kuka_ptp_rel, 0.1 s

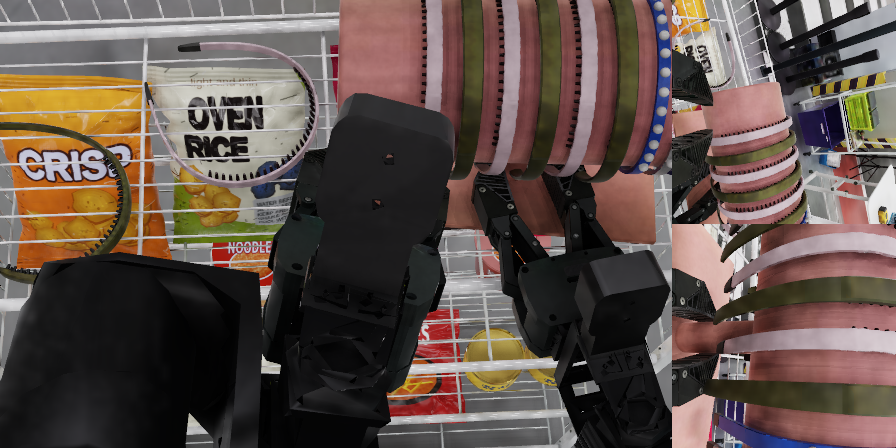R joints -6 -17 32 -72 -22 -12 -13, 589 -132 32, 97 19 -18, 19 -98 0, 26. L joints -31 20 -46 -120 84 54 79, 493 -12 212, 79 -16 -59, -25 -96 -8, 24. Camera 230 19 772, 37 -1 -93, -2 -100 0

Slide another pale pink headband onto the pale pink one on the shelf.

R: GRIP(0.0)
L: PTP_REL {A1 0.37, A2 -0.73, A3 -0.32, A4 0.25, A5 -1.12, A6 -0.97, A7 0.25}
L: GRIP(25.6)
